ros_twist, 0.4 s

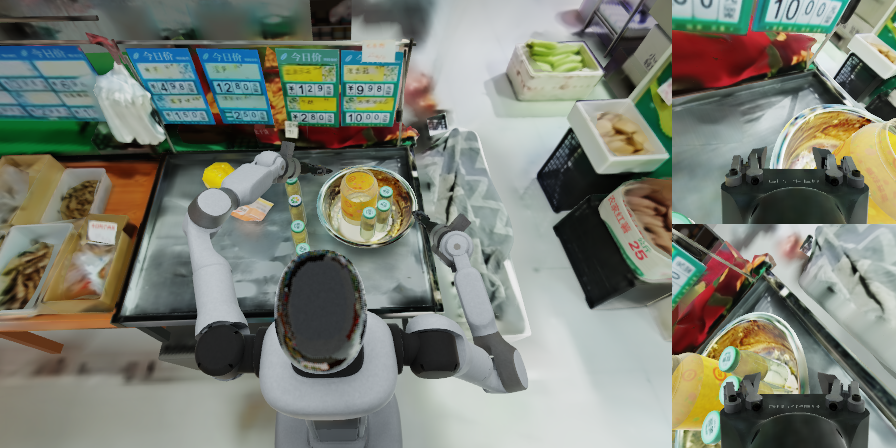R 529 -329 189, 75 13 -65, -40 -69 -60, 69. L 772 14 192, 46 -61 -64, -55 -77 34, 57. Camera -177 -28 1324, 52 0 -85, -3 -100 -2

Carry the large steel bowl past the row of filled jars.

right_twist: {linear: {x: 0.021, y: 0.013, z: 0.014}, angular: {x: 0.09, y: 0.02, z: -0.07}}
right_gripper: {position: 0.068}
left_twist: {linear: {x: 0.039, y: -0.026, z: -0.012}, angular: {x: -0.02, y: 0.00, z: -0.02}}
left_gripper: {position: 0.056}
